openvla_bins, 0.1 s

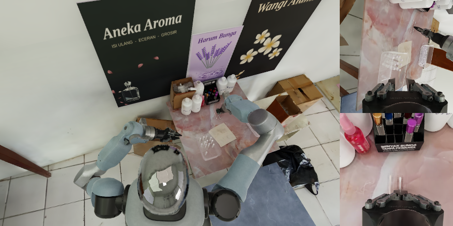R 350 3 1425, -6 22 97, 97 -21 11, 2. L 54 136 1138, 79 17 58, 52 -68 -52, 24. Camera 1249, -1 -50 -86

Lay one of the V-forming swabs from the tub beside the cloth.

128 128 128 128 128 128 0 128 128 128 128 128 128 60
